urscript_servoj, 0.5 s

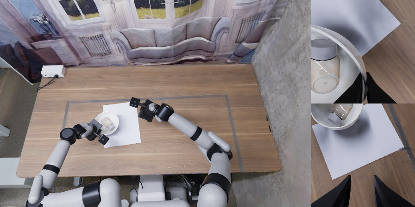R joints -42 19 -44 -105 15 65 -39, 495 79 192, 19 54 -82, 95 -32 1, 30. L joints -11 76 -15 -109 -28 -27 -60, 439 322 91, 19 -15 -97, -74 63 -25, 5. Camera 37 5 1221, 45 -1 -89, -4 -100 -1
servoj([-0.7370, 0.3280, -0.7723, -1.8301, 0.2693, 1.1405, -0.6751]) # right
rq_move(170) # right
servoj([-0.1977, 1.3253, -0.2682, -1.9094, -0.4907, -0.4744, -1.0392]) # left
rq_move(240) # left

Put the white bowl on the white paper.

rq_move(171) # right
servoj([-0.2274, 1.2056, -0.2923, -1.9074, -0.5447, -0.4355, -1.1086]) # left
rq_move(255) # left
